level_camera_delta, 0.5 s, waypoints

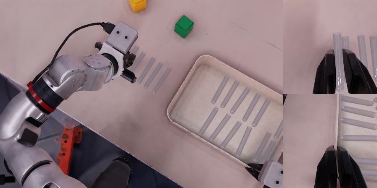R 233 879 70, -64 65 42, 45 -13 88, 4. L -25 889 327, 42 77 49, 83 -10 -55, 11. Camera 922, 0 97 26, 100 0 0

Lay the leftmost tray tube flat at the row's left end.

R500500500500500500496 L493510503501499500489
